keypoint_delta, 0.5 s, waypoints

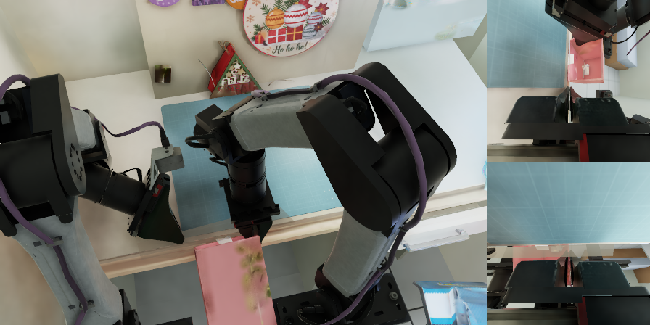R 30 697 277, 6 98 -18, 98 -2 21, 3. L -102 685 282, 87 48 -14, 21 -59 -78, 1. Camera 706, 1 85 53, 100 -2 0

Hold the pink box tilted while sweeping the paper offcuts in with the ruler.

R499501502499499498490501496 L498497504498500499501495491
